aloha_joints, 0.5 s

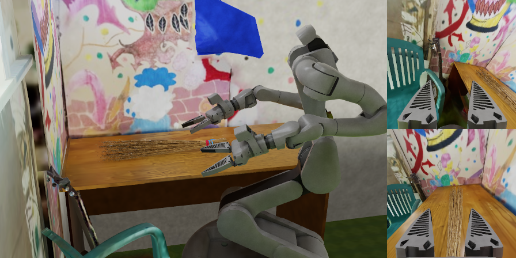R joints -107 -30 19 -139 37 -35 16, 486 -191 114, 82 45 -35, 44 -89 -12, 118. L joints 141 -18 -9 -167 -16 30 -11, 357 267 155, 93 2 -36, 14 -94 31, 118. Camera 195 1716 815, 13 -93 -34, -99 -14 0
[2.453, -0.321, -0.160, -2.908, -0.280, 0.530, -0.193, 0.99, -1.875, -0.529, 0.330, -2.422, 0.647, -0.605, 0.273, 0.99]

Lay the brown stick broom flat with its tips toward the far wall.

[2.453, -0.321, -0.160, -2.908, -0.280, 0.530, -0.193, 0.99, -1.772, -0.581, 0.151, -2.508, 0.522, -0.820, 0.011, 0.74]
